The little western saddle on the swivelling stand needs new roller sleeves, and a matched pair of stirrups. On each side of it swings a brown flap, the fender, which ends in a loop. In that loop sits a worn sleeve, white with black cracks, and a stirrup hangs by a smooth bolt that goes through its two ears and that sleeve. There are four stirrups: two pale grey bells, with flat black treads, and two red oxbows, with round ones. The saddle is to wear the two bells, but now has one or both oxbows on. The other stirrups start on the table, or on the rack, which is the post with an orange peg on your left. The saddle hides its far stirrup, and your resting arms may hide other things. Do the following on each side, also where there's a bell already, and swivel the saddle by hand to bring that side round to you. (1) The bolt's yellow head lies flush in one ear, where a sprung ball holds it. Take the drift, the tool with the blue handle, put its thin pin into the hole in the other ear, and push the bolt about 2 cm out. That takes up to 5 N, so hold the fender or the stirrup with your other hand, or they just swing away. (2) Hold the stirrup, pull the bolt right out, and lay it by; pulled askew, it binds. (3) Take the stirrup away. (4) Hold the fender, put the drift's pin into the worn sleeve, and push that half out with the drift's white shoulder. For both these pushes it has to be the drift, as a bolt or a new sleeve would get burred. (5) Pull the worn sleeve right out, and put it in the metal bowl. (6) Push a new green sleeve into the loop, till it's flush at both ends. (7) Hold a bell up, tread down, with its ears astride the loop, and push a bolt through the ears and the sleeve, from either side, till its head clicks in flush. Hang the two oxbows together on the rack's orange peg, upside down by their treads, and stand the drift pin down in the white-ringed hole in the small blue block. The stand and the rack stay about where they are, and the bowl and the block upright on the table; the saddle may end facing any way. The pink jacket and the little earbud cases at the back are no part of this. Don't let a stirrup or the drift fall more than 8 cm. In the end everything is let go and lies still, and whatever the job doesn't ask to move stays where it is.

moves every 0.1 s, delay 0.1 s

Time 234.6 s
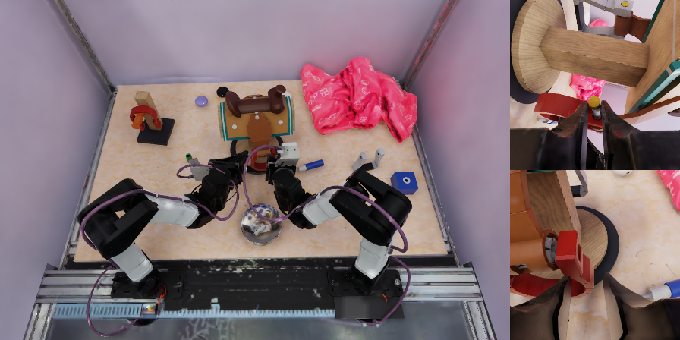C561 R511717382487520597599510512035 L486706380517525595496404526012

R501502500
hold
hold
hold
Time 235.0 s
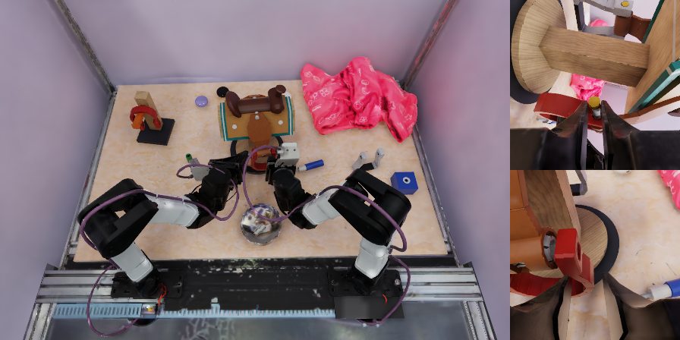C561 R511718382487521597599509512035 L486706380517525595496404526012

R501499500500500499465
R501500500500500499465
R501500500500500499477
R501498501500501501488
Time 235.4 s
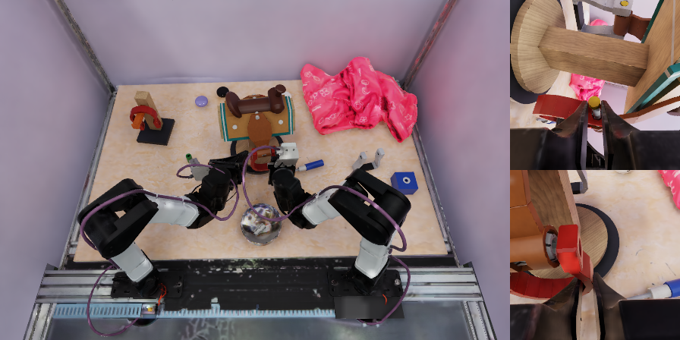C561 R511718382486521597599508512012 L486706380517525595496404526012

R501498501500501501488
R501498501500501501488
R501498501
R501498500
R501498501
R501498500
R501499500
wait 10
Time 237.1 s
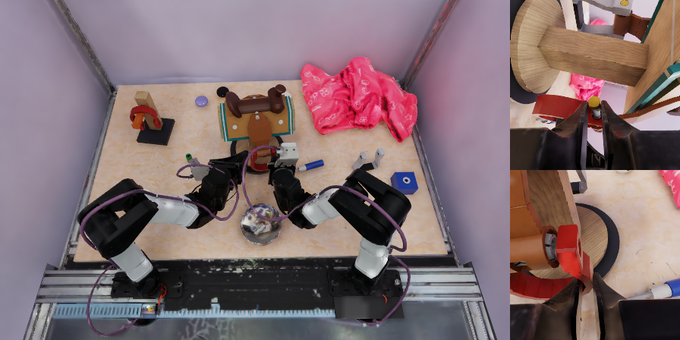C561 R511718382486521597599509512012 L486706380517525595496404526012

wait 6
R500498500503502498490 L498501501
R499497500505503497490 L495501502
R499497500507504495490 L491501502
R497496500509505493490 L487501501
R498496501508504494490 L483502500
R497496501507502496490 L481501499
